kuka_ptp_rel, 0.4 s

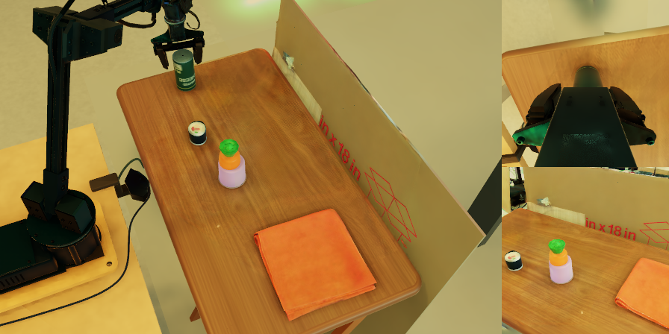R joints 45 26 -7 -2 71 -35, 284 275 69, 1 0 -100, 99 -17 1, 51. Camera 87 -500 746, 25 56 -79, 91 -40 0

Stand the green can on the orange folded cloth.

PTP_REL {A1 -0.08, A2 -0.11, A3 0.27, A4 -0.02, A5 -0.23, A6 -0.15}
GRIP(28.7)
